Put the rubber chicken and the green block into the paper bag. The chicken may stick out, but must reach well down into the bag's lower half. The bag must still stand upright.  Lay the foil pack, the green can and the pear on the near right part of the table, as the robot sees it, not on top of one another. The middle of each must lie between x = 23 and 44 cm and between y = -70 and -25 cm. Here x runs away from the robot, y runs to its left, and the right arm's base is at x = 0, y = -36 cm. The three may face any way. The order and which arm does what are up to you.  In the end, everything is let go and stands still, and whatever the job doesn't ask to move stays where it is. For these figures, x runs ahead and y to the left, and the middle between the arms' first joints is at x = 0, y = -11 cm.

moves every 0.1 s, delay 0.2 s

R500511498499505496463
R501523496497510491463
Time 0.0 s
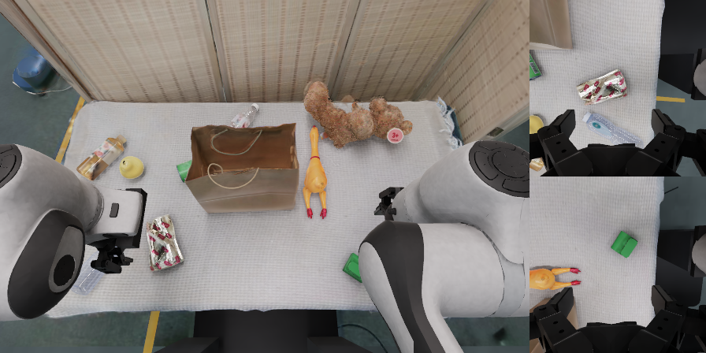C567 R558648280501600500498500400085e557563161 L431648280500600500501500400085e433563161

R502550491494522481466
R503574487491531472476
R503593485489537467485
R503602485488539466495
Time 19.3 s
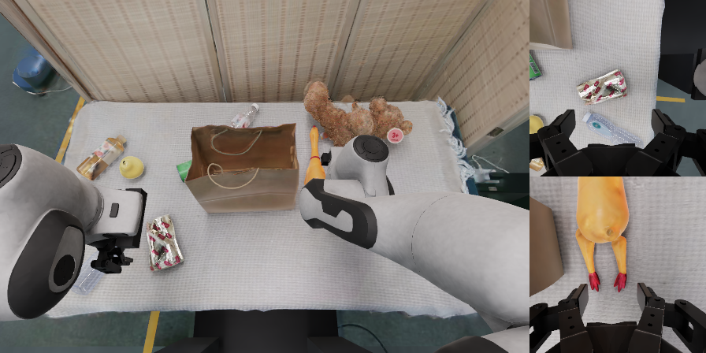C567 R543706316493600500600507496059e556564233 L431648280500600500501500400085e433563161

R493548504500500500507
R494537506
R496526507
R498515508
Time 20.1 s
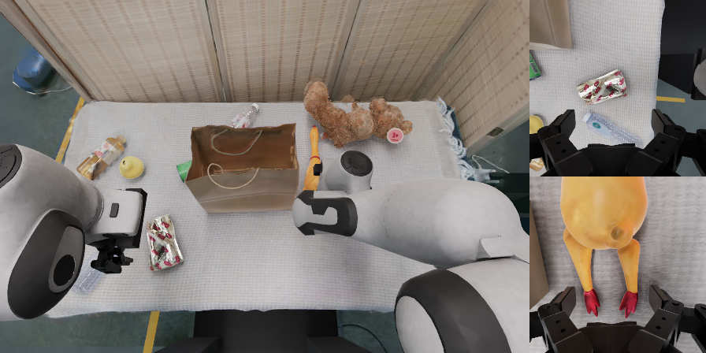C567 R540722317492600500600508496080e556571245 L431648280500600500501500400085e433563161

R499504502
R499504501
R500503501
hold
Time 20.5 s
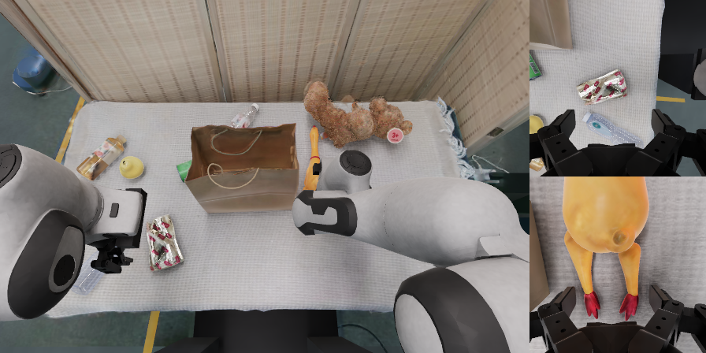C567 R540722318492600500600508497080e556572246 L431648280500600500501500400085e433563161

hold
hold
hold
hold
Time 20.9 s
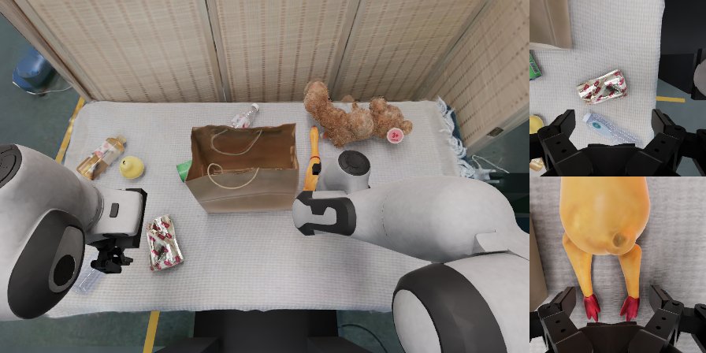C567 R540723318493600500600507496080e556572247 L431648280500600500501500400085e433563161

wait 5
R500499499500500500460
R500499499500500500460
R500499499500500500460
R500499499500500500460
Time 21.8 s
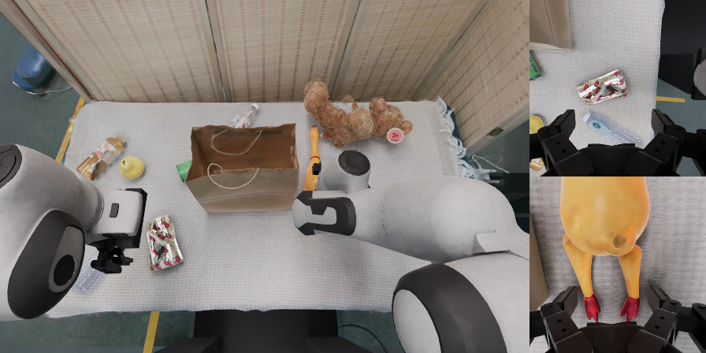C567 R540723318493600500600507496072e556572247 L431648280500600500501500400085e433563161

R498500498499500500468
R497501498499499500474
R497501498499499500474
R498501498499500500474
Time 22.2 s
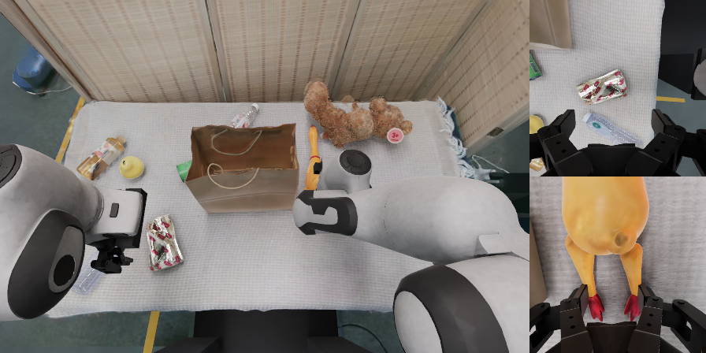C567 R541722318493600501600507496052e556572246 L431648280500600500501500400085e433563161

R498501498
R498501498
R498501498
R498501498
R499495489
R500489480
R501472460
R504455442
R507433436493502504490
R510415439488503508490
